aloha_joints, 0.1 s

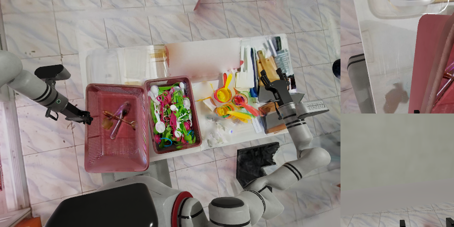R joints -12 86 -35 -61 -78 -68 106, 344 -618 298, 96 -2 -29, -2 -100 1, 63. L joints -74 -85 146 43 59 91 -193, 283 109 161, -43 -27 -86, -12 -93 35, 7. Camera 232 -88 866, 4 -18 -98, -18 -97 17
[-1.292, -1.483, 2.555, 0.742, 1.025, 1.586, -3.373, 0.11, -0.203, 1.502, -0.619, -1.062, -1.354, -1.191, 1.853, 1.00]

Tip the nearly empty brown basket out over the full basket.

[-1.275, -1.541, 2.550, 0.666, 1.071, 1.615, -3.347, 0.00, -0.203, 1.502, -0.619, -1.062, -1.354, -1.191, 1.853, 1.00]
